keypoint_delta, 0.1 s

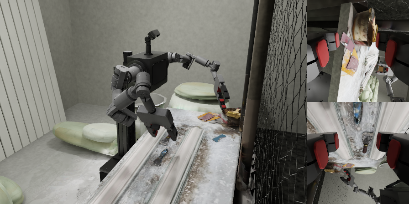R 67 732 1429, 25 78 57, -91 0 41, 106. L 595 777 2093, 6 39 -92, -4 -92 -40, 106. Base. Head 8 52. Camera 853, 0 34 94, 100 0 0

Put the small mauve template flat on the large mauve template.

R500500500497500502505500498 L507540493501482505501480483 B500500500 E500500
